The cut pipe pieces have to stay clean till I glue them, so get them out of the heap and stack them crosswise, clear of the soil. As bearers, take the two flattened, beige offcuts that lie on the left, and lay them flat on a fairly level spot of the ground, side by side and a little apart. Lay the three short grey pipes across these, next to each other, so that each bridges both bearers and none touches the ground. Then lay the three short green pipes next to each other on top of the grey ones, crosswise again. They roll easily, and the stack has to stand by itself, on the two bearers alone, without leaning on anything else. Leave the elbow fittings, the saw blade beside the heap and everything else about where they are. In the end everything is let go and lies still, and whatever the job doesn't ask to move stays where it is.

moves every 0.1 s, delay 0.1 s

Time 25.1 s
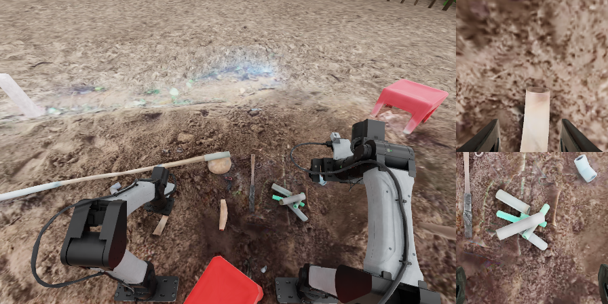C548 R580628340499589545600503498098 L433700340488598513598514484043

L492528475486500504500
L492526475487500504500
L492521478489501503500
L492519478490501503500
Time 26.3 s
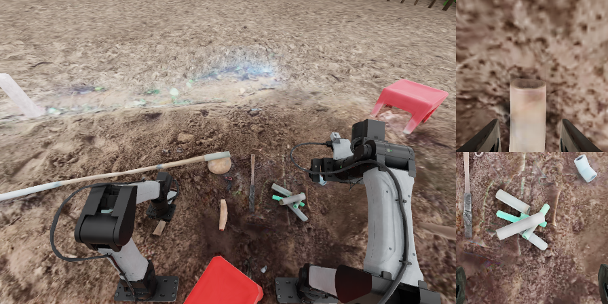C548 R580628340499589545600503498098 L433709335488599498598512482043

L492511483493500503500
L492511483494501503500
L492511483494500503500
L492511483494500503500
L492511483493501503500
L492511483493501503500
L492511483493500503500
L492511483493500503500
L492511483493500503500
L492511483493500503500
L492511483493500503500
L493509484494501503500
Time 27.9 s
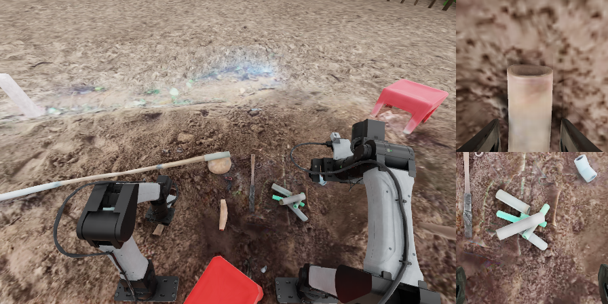C548 R580628340499589545600503498098 L431712331486599493597513481043

L499500498
L499500498
L499501498
L499501498
L499500498
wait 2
L499500499500500500494
L499500499500500501494
L499500499500500500488
L499500499500500500488
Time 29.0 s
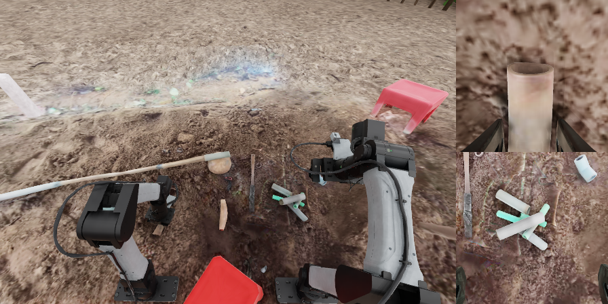C548 R580628340499589545600503498098 L431712331485599493597513481036

L500500499500500500488
L500500499500501500488
L500500499500501500488
L500500499500500500494
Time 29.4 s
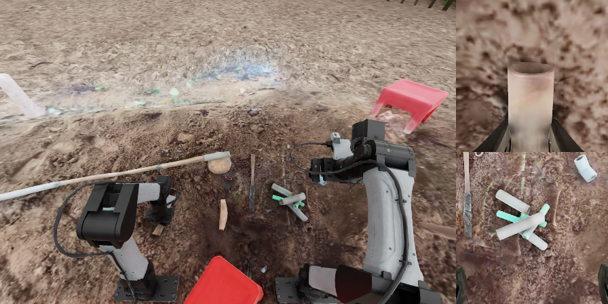C548 R580628340499589545600503498098 L431712331485599493597513481028

L500500499500500500494
L500495502502500500494
L500491505504500500504
L501477513511500500500
L501464522518500499500
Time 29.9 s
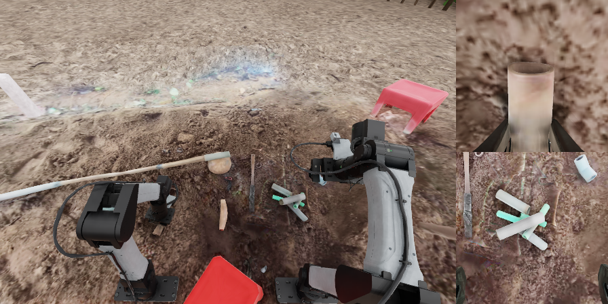C548 R580628340499589545600503498098 L431711331485599494597513481028

L513453521516499497500
L524450514510497496500
L536462515506495495500
L545471522508494493500
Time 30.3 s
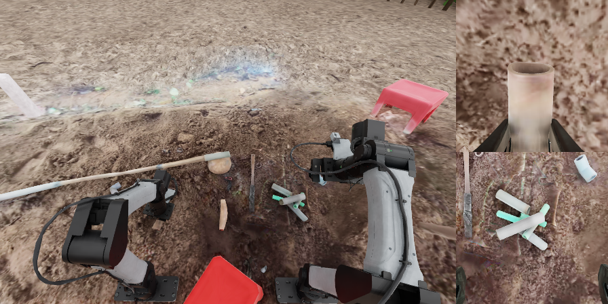C548 R580628340499589545600503498098 L434699334486599503597515482028

L549480519506493492500
L537487512504493493500
L538492512503492493500
L542493511502492493500
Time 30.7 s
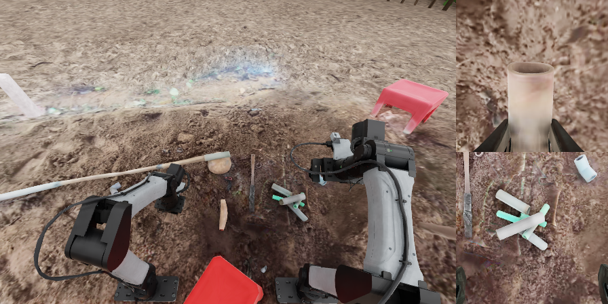C548 R580628340499589545600503498098 L445694338489599508598512486028

L550493512502493492500
L539493510502494493500
L540493509501493492500
L544493509501493492500
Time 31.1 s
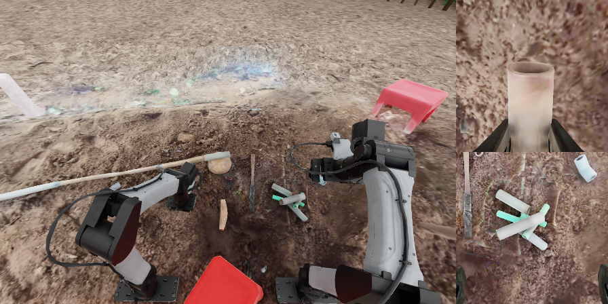C548 R580628340499589545600503498098 L457694340492599508599509489028

L552493510501493492500
L540493508501494493500
L540498508501493493500
L542502507501493493500
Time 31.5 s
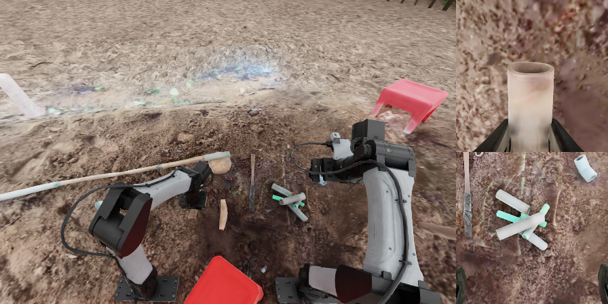C548 R580628340499589545600503498098 L469694342496600508600504494028

L547504506500494492500
L539502507501495493500
L532504507500495494500
L526507506500496496500
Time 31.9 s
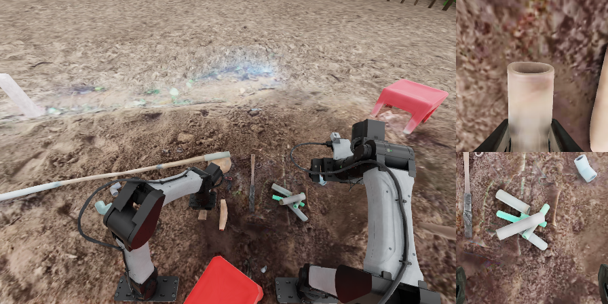C548 R580628340499589545600503498098 L478698343498600507600502497028

L524509505499497497500
L522507504499498497500
L521504505500499497500
L520502505501499497500
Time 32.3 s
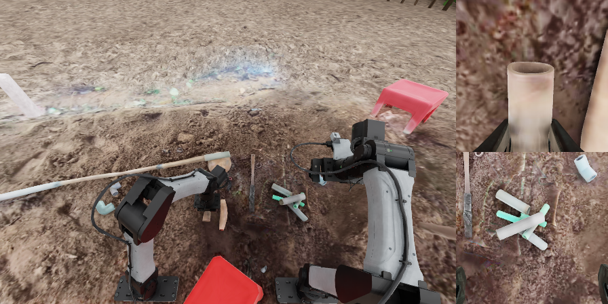C548 R580628340499589545600503498098 L481702343497600504600503499028

L518500505501499496500
L516500506501499497500
L515501506501499497500
L515503505501499497500
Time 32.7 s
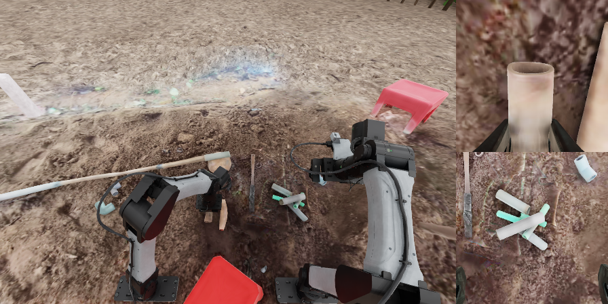C548 R580628340499589545600503498098 L483704343496600504600504499028

L515503504501499497500
L513500504501500497500
L512498504501500497500
L512497504501500497500
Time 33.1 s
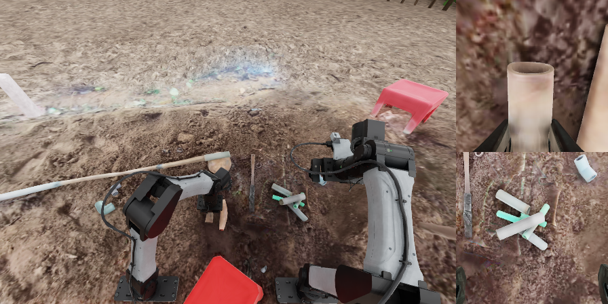C548 R580628340499589545600503498098 L483706343496600503600504499028

L512497504501500497500
L512497504501500497500
L512497504501500497500
L512497504501500497500
L511497504501499497500
L507497503
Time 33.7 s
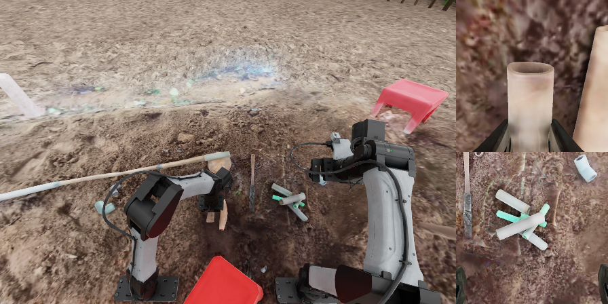C548 R580628340499589545600503498098 L485705344497600504600503499028

L504499501
L503499501
L502499501
L502499501
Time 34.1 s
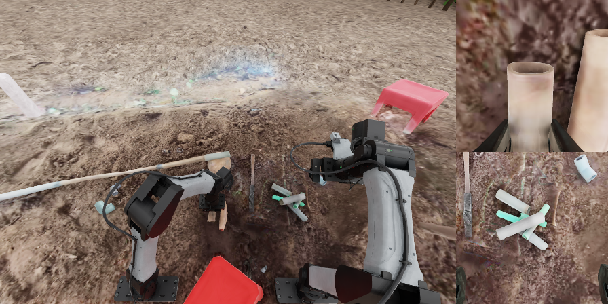C548 R580628340499589545600503498098 L486705344498600505600502500028

L502499501
L502499500
L502499501
L502499501
L502499501
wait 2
L501501500
L499503499499500500500
L497507497498500501500
L496510496497500502500
L495509496497500502500
L495508496497500502500
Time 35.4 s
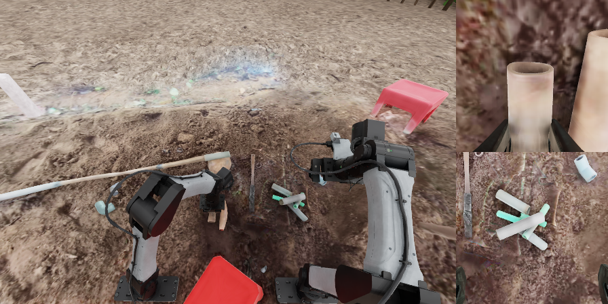C548 R580628340499589545600503498098 L486707343497600502600503500028

L495507496
L494508496497499502500
L494508496
L493508496497499502500
